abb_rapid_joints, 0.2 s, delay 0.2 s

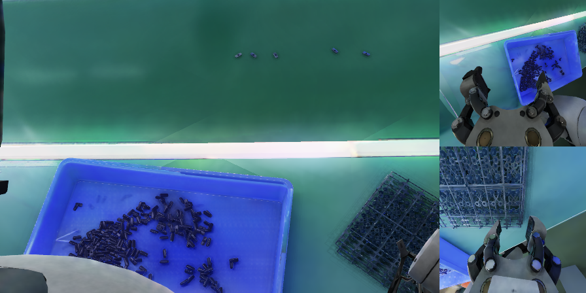R joints -123 -46 114 -127 -42 49 75, 230 -430 44, 19 -14 -97, -61 -79 0, 55. L joints 99 -64 -117 -126 25 -14 -81, 357 296 187, 54 -46 -70, -36 -88 31, 104. Camera -3 -199 858, 53 14 -84, 7 -99 -12
T_ROB_R: MoveAbsJ [-123.5,-45.7,114.4,-127.0,-42.3,49.3,75.4], vmax, fine, tool0;
T_ROB_R: g_MoveTo 55.0;
T_ROB_L: MoveAbsJ [98.6,-63.7,-116.7,-126.1,25.5,-14.3,-80.7], vmax, fine, tool0;
T_ROB_L: g_MoveTo 104.1;

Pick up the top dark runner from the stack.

T_ROB_R: MoveAbsJ [-123.7,-46.2,114.4,-127.1,-42.4,49.0,75.0], vmax, fine, tool0;
T_ROB_R: g_MoveTo 0.0;
T_ROB_L: MoveAbsJ [78.0,-47.1,-95.9,-107.1,0.8,-4.0,-87.4], vmax, fine, tool0;
T_ROB_L: g_MoveTo 83.4;
